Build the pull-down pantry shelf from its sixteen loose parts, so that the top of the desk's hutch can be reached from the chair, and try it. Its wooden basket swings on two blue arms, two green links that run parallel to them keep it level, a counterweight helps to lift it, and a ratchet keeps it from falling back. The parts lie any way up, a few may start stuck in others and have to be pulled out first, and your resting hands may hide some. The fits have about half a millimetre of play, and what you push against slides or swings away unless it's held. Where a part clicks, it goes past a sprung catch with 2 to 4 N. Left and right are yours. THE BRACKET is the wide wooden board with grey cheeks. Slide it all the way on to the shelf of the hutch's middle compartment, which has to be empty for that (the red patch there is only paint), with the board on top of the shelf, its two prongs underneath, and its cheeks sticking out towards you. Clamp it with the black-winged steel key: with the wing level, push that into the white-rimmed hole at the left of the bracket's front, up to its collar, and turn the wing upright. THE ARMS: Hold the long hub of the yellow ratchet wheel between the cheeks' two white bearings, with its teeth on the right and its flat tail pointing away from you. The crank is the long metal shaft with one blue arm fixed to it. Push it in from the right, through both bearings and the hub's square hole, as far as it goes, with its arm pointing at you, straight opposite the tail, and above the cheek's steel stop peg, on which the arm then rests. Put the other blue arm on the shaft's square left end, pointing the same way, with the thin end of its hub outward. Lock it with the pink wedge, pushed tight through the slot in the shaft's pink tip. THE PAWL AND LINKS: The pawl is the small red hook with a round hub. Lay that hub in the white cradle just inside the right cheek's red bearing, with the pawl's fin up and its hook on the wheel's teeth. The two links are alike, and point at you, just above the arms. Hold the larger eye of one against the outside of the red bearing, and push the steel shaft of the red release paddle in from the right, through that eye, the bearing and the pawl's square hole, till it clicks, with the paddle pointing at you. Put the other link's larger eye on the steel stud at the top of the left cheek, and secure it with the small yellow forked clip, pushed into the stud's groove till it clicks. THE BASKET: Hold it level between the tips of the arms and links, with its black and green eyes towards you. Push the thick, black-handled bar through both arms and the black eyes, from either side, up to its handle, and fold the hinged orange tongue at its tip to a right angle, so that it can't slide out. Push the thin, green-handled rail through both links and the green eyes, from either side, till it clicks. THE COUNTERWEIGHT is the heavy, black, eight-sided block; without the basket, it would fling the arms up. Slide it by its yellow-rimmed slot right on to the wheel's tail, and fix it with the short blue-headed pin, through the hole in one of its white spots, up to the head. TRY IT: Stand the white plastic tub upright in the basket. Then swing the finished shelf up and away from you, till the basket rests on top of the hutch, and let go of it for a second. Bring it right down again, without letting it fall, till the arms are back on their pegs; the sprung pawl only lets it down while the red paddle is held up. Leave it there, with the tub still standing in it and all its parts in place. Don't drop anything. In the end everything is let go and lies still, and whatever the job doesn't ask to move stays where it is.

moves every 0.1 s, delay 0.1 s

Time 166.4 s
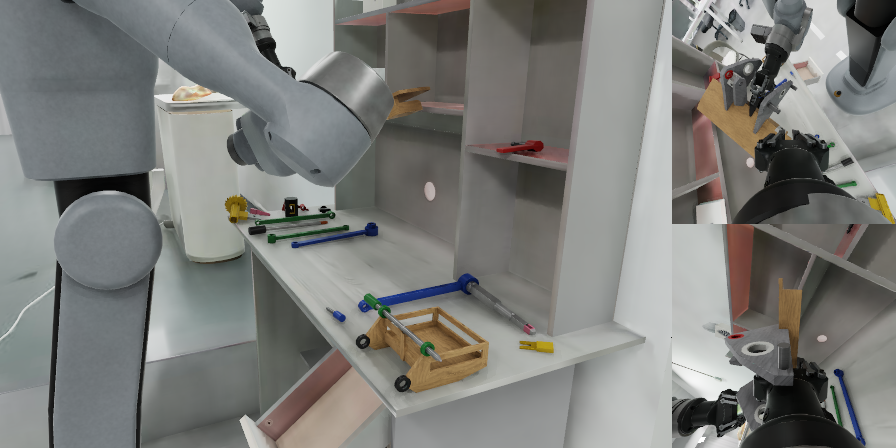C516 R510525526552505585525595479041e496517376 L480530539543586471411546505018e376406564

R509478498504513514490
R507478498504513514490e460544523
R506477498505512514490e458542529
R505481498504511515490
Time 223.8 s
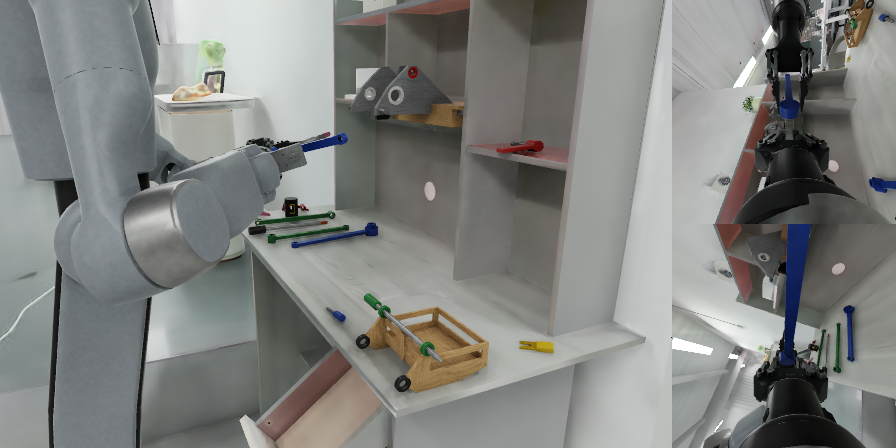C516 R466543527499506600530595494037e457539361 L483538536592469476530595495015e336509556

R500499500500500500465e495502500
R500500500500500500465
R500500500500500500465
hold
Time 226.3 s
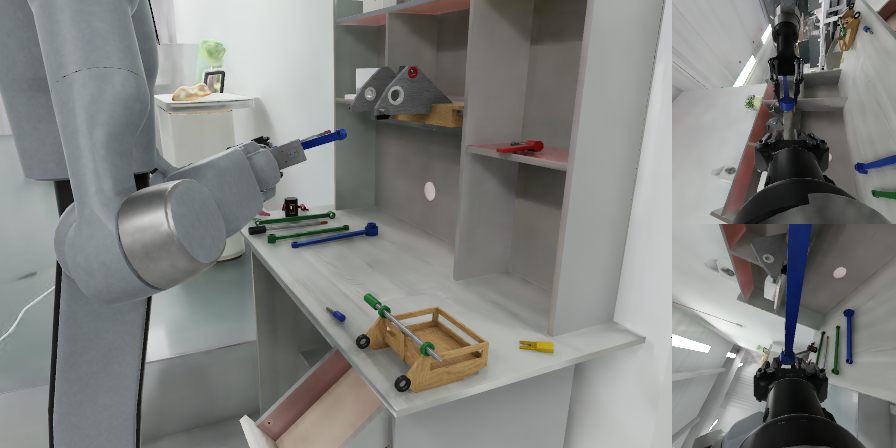C516 R467541524500508600538592493036e457538359 L468545543594471480529596497035e331502556

R504490490498500489490 L485516521502494504500
R505490489498501488490 L484518524502493504500
R505490488498501488490 L482521527503493505500
R502494493499500493490 L489513517502496504500
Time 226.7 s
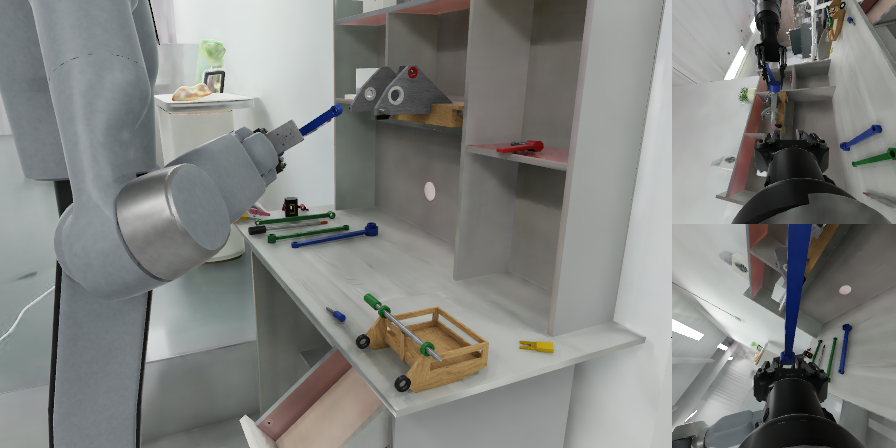C516 R468538521502511599551585490036e459535355 L463551551596476486524597501037e329499556

R503494493499500493490 L489512516501496503500
R506493490498500490490 L485516522502494504500e492498493
R507491489498501488490 L480522527502492505500
R504494493499501492490e499496494 L488513516502495503500
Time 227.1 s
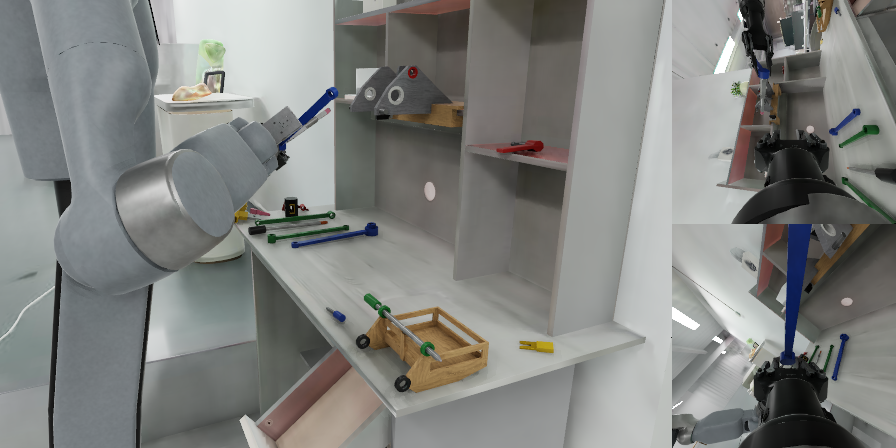C516 R471535516505513599564576487036e461531351 L456558561598483495518598506037e326498554

R504494493499500493490e499496494 L488512516502496503500
R506495490498500490490 L484515522502494504500
R508492488497501488490 L479521527502493506500
R505495493498501493490 L487513516501496504500
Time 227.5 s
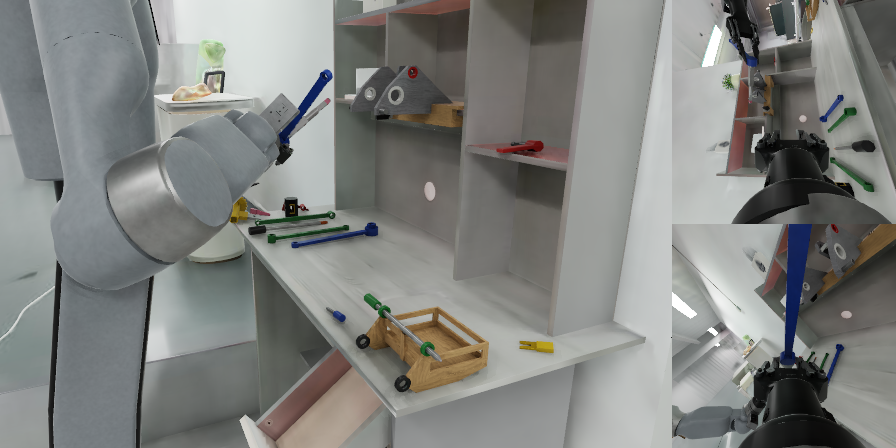C516 R472534513507514599572568485036e462528348 L451563568599487500513599509037e325497553

R505493493499500493490 L488512516502496503500
R508494490498500489490 L484516522502494504500
R509492488498501487490 L478521526502493505500
R506495493499501493490 L486513516501496503500
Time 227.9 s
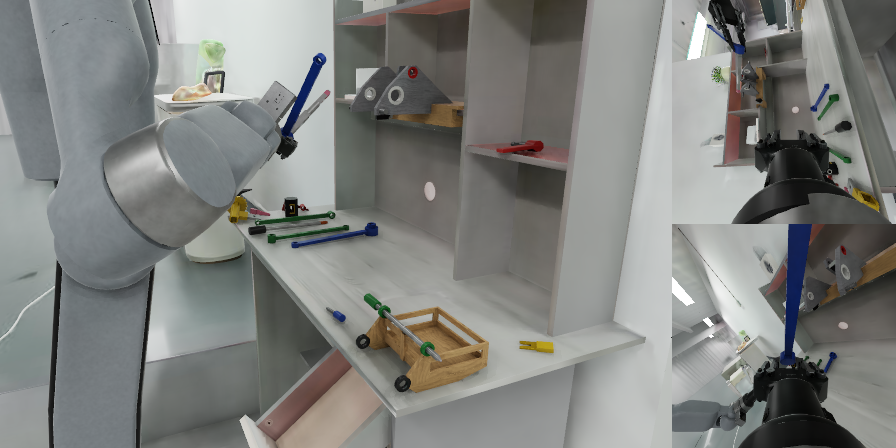C516 R475531509510515598582555483036e464524344 L444570577599493508506599512037e323496552

R506495493499500493490 L486512516502496503500
R509494490498500489490 L482515522502494504500
R510492488498501488490 L478519526502493505500
R506494493499501493490 L486512515502496503500
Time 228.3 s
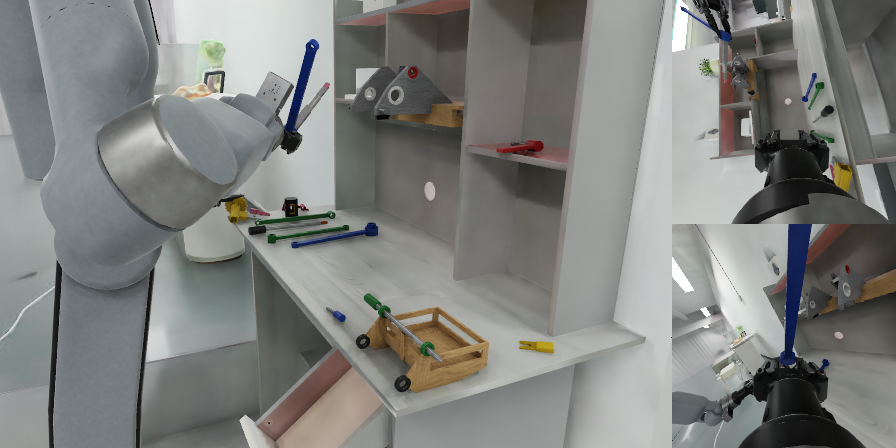C516 R478529506512516598587545482036e465520341 L438574583599496514501599515037e323497550

R507495492498501493490 L486512516502496504500
R510494489498501489490 L482516522502494504500
R512493488498501487490e499487489 L477519526502493505500e497505492
R507496493498500493490e498494494 L486512515501496503500
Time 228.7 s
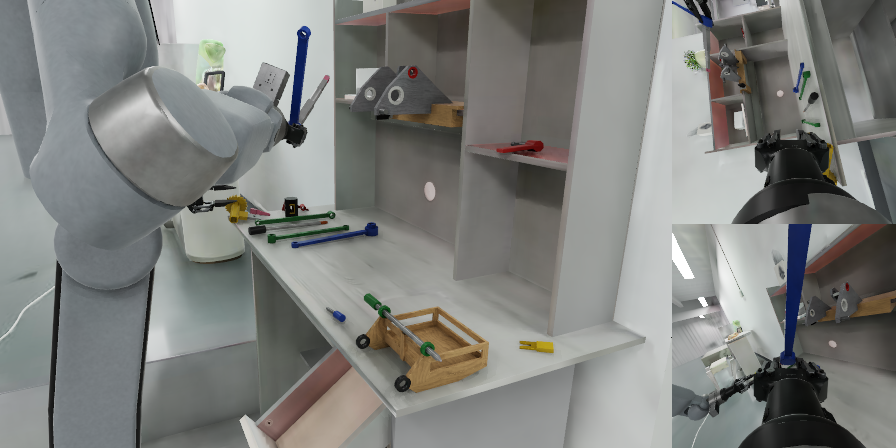C516 R481527502516516597593532480036e466516338 L432580591598501521495598517037e322498549

R506497492498500494490 L487511516501496503500
R509495489498501490490 L482516521502494504500
R512494487498501488490 L477519526503493505500
R507496492499501493490 L486511516501496503500
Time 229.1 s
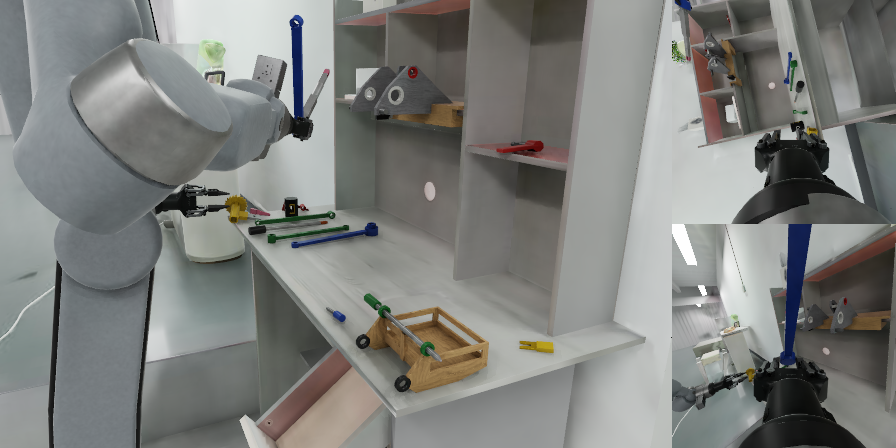C516 R484525498518516597596519479036e466512335 L425586599596505528489598519037e321500547

R508496491498501492490 L487511517501496504500
R511494488498501489490 L483515522502495504500
R513494487498501488490 L481517525503494504500
R516494485497501486490 L492517524502495504500
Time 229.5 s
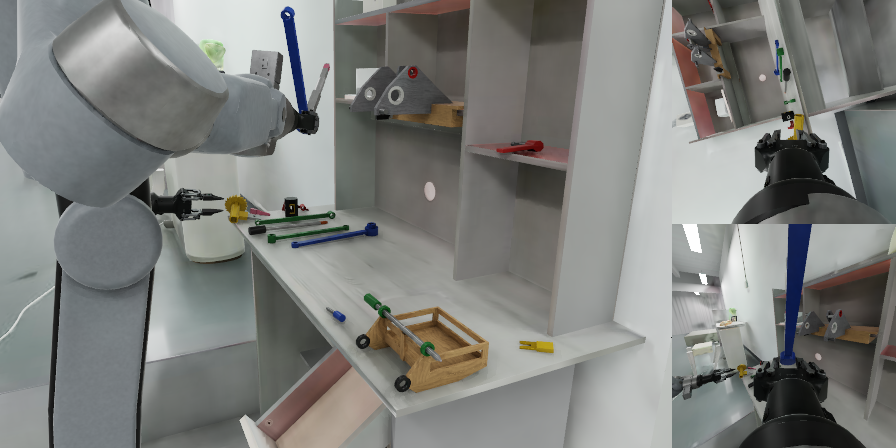C516 R488523494522516596597503477036e466504330 L418592608593510536482596521037e322502546

R519492482497501483490 L502516525501496504500
R521492481497501481490 L504507516501497502500
R521493481496502481490 L500502505
R523494481496502482490
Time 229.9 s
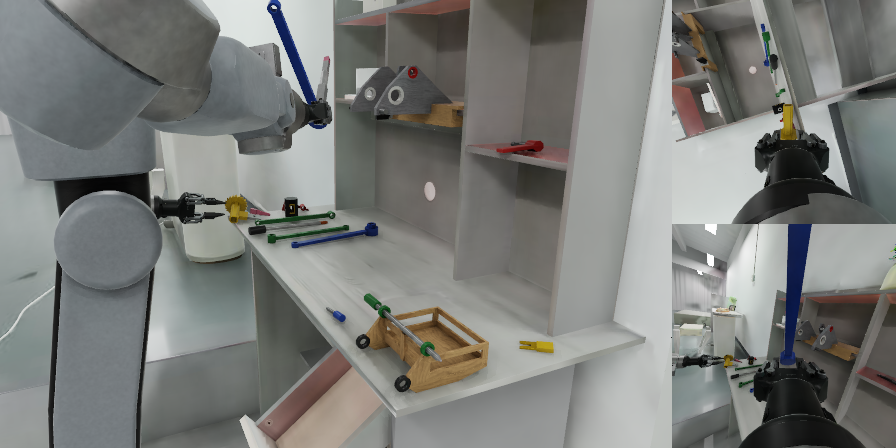C516 R496520486527514595594476477036e467494326 L419596614591512540478595521037e324505546

R522493481497502482490
R524495481496502482490
R524496481496502482490
R526496481496502482490e495483494
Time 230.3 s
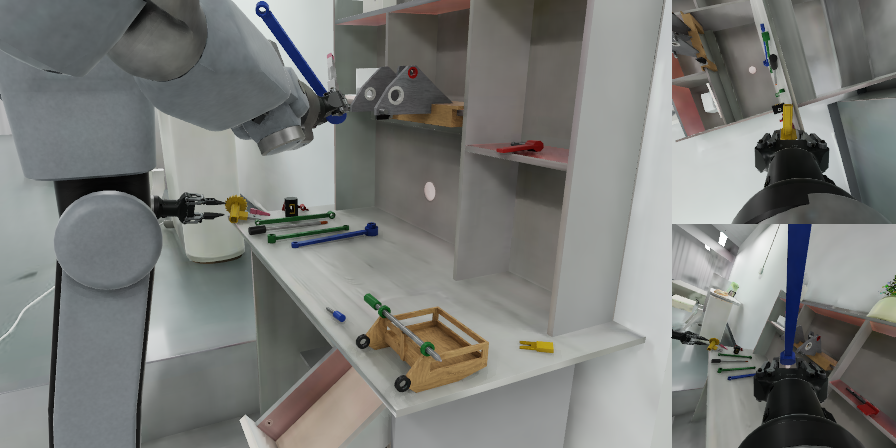C516 R503517480531510595586454477036e466486322 L418596614591513540478595521037e324505546

R527497482496502482490e496486495
R527497483497502482490
R527497483497502482490
R528497484496502482490
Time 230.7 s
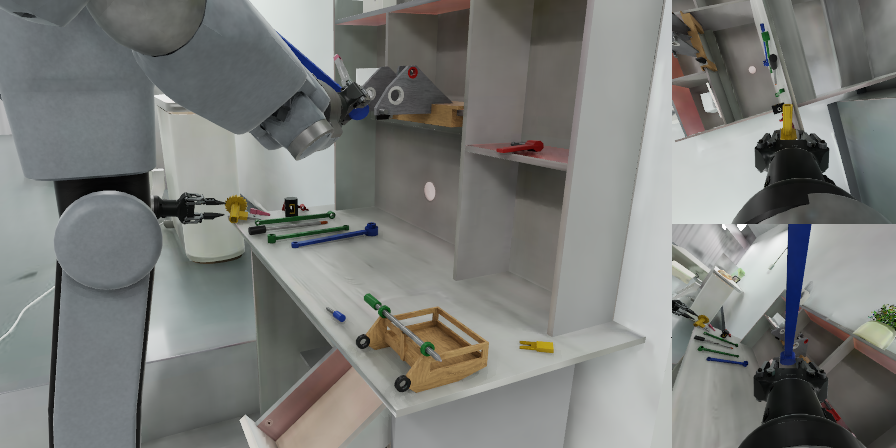C516 R514515473535505594567429479036e465479320 L418596614591513540478595521037e324505546

R529496484496503482490
R529495485497503482490
R529495486497502482490
R530496487497502482490
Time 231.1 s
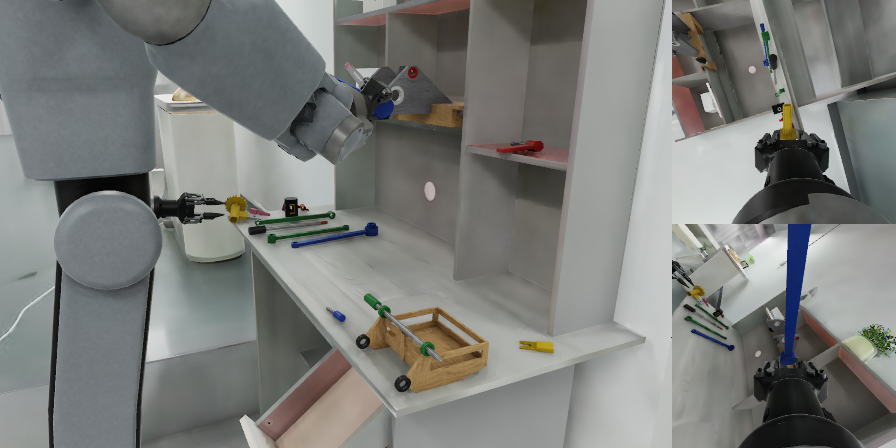C516 R524514468537500593545413482036e465478320 L418596614591513540478595521037e324505546

R532495487497502481490
R531495488497502482490
R532495489497503482490
R532495490498502481490
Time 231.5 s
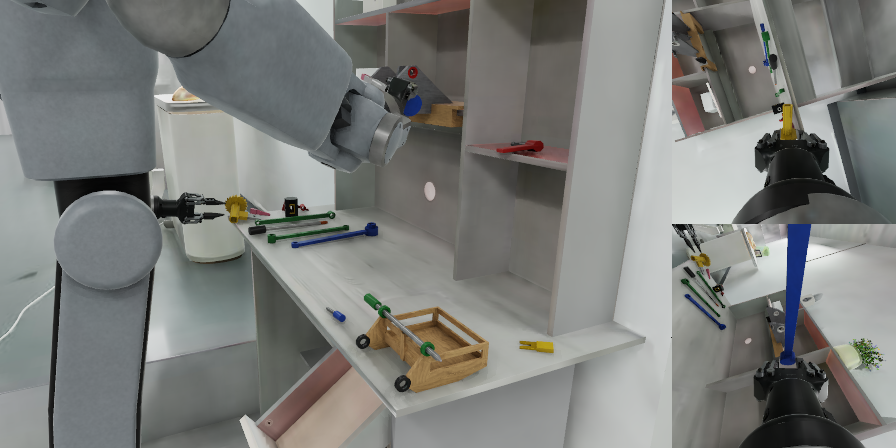C516 R535513464538495593520403486036e466481321 L418596614591513540478595521037e324505546

R533496490498502481490
R534497490498503483490
R531496492498503485490
R523496494499502489490e500517505
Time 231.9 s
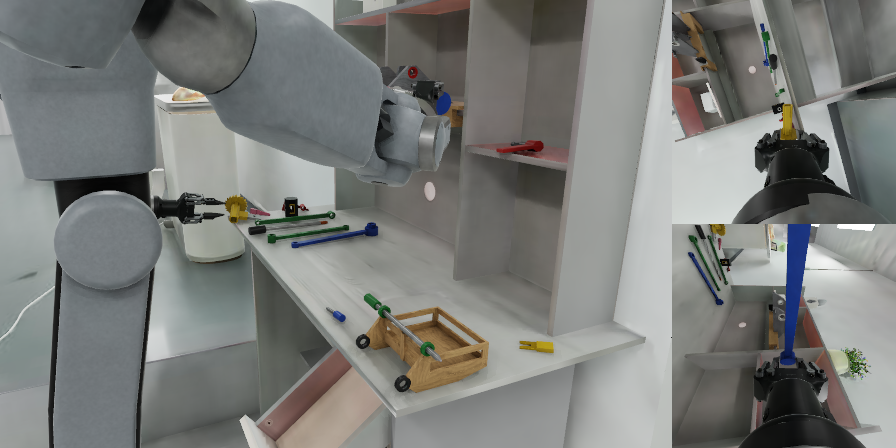C516 R546512461537489592494401490036e467488323 L418596614591513540478595521037e324505546

R518496498499501491490e501519507
R516498501499501491490
R513499501500502493490
R507497504501501497490
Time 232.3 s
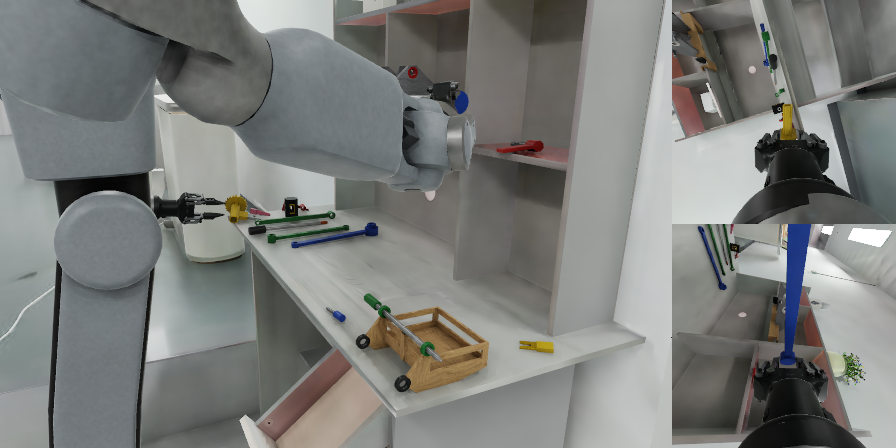C516 R551512461536486592482402492036e468494326 L418596614591513540478595521037e324505546

R502497506
R500497506
R499498505500501499490
R499498506
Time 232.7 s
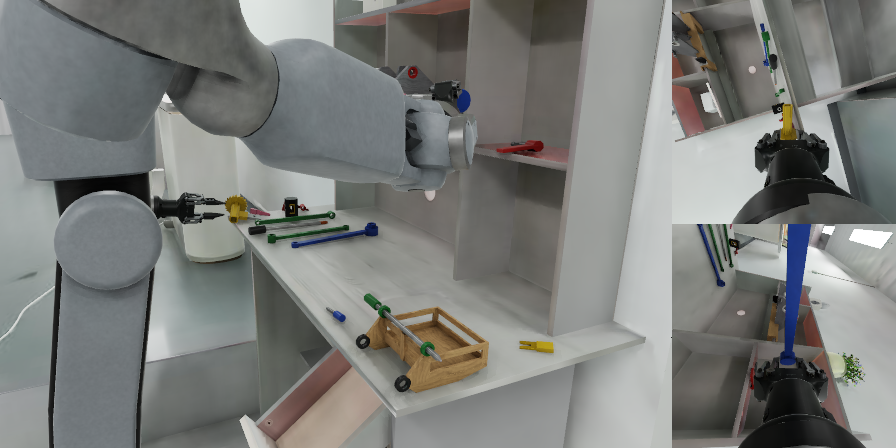C516 R552511464537486592481402492036e468496327 L418596614591513540478595521037e324505546

R499499506
R499498505
R500498502
R501498501
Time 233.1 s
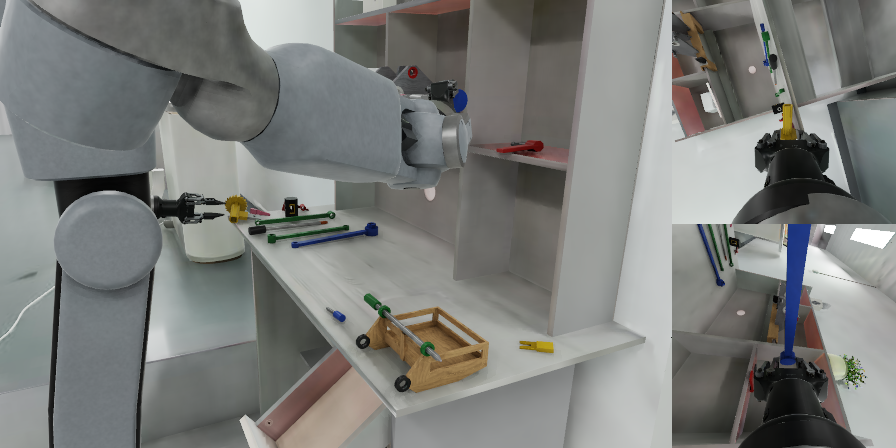C516 R551511465537486592481402492036e468497328 L418596614591513540478595521037e324505546

hold
hold
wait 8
L509500504499499500500
L516500508499498500500
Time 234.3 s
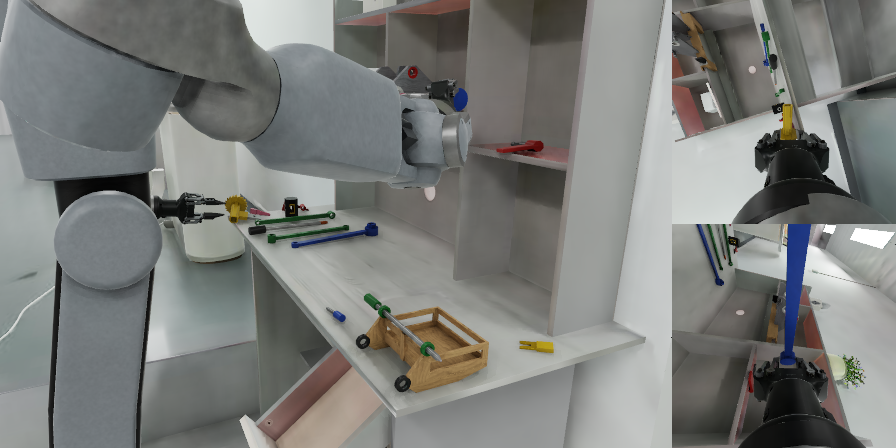C516 R551511466537485592481402492036e469497328 L419596614591513540477595520037e324505546

L516497506
L513498505
L511500506
L510500506500499500500
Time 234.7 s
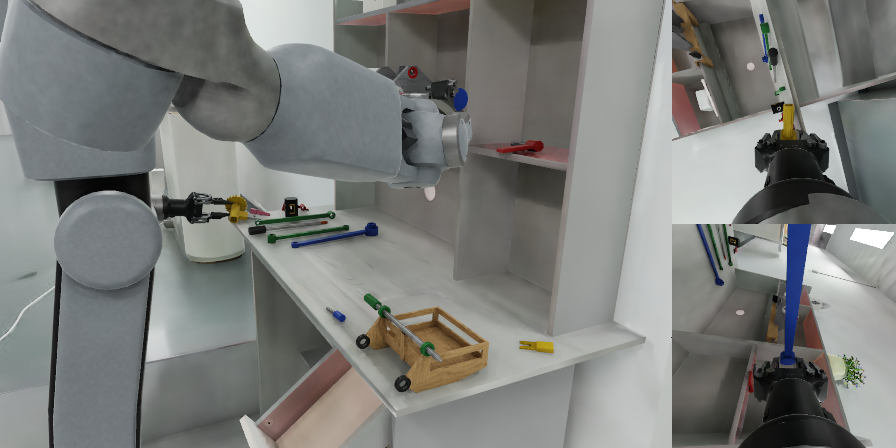C516 R551511466537485592481402492036e469497328 L424596617590513542477595519037e326507547

L506501503
L506500502
L507501502
L508501503
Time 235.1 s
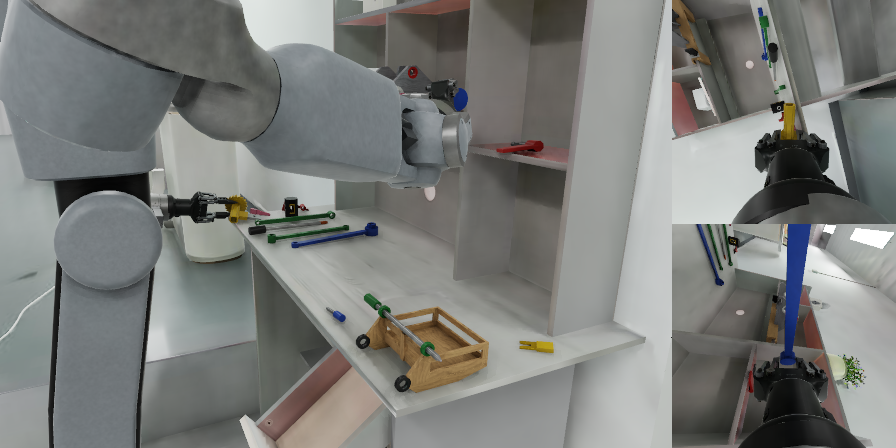C516 R551511466537485592481402492036e469497328 L427596618590513542477595519037e327508547

L507502503
L505501502
L503501501500500500463
L501501500500500500463
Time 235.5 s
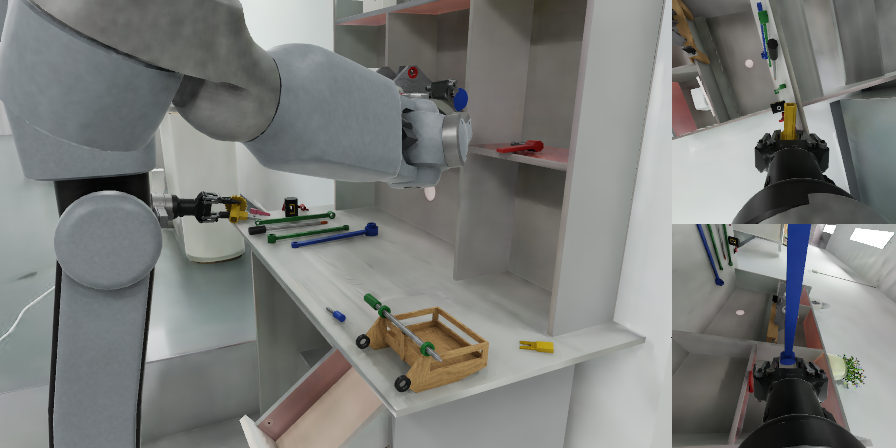C516 R551511466537485592481402492036e469497328 L429596619589513543477595519025e328509548

L501501499500501500476
L500501499500501500476
L500501500500500500476
hold
